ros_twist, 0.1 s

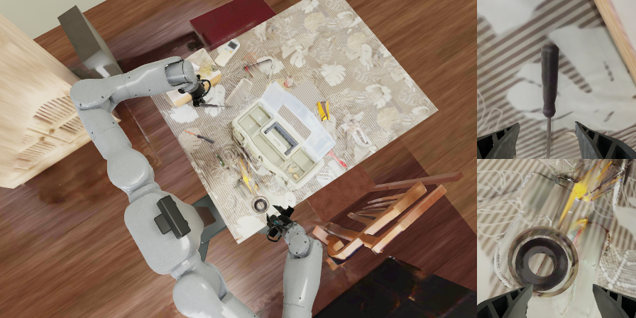R 325 -155 95, -2 61 -79, 92 33 23, 40. L 362 426 95, 22 -15 -96, 55 84 -1, 38. Camera 216 -70 1213, 10 16 -98, 84 -55 0

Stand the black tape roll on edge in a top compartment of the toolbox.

right_twist: {linear: {x: 0.003, y: 0.003, z: 0.009}, angular: {x: 0.00, y: 0.00, z: 0.00}}
right_gripper: {position: 0.041}
left_twist: {linear: {x: -0.001, y: 0.004, z: 0.004}, angular: {x: 0.00, y: 0.00, z: 0.04}}
left_gripper: {position: 0.038}
